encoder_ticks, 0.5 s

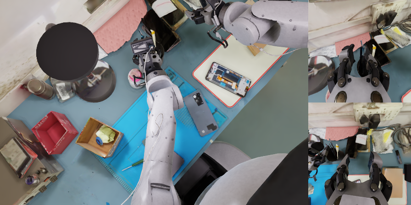R joints -32 -11 24 -113 -6 34 26, 506 -359 224, 76 0 -65, 0 -100 0, 58. L joints 47 -107 -34 -44 64 26 0, 566 -178 138, 88 -40 -27, -41 -91 0, 29. Camera 271 45 998, 12 -12 -99, -69 -72 0
1685,1919,2323,761,1976,2440,2347,58,2584,831,1656,1546,2777,2339,2043,29

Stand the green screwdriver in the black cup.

1685,1919,2323,761,1976,2440,2347,60,2619,939,1692,1323,2791,2351,1887,30
